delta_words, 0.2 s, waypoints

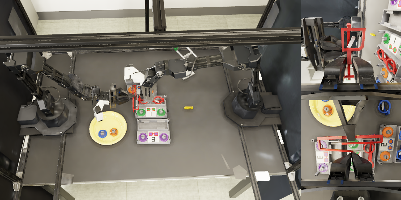R -36 1006 628, -35 94 -1, -2 1 100, 0. L -79 1005 623, 99 10 -4, -10 100 -1, 7. Camera 1175, 0 86 52, 100 0 0

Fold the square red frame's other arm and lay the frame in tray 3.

R left 4 away 2 tipaway 0 L right 0 close 7
